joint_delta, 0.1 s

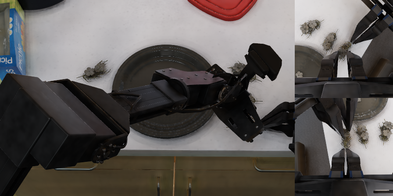R joints -6 50 20 79 49 -154, 398 -188 18, 16 73 -67, 98 -22 -1, 3. L joints -45 54 -14 -14 22 27, 409 -140 41, 23 -40 -89, -86 -51 0, 18. Camera -1 -1 852, 48 5 -88, 3 -100 -4

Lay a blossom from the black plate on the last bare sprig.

R500500500500500500497 L483493497514479469493
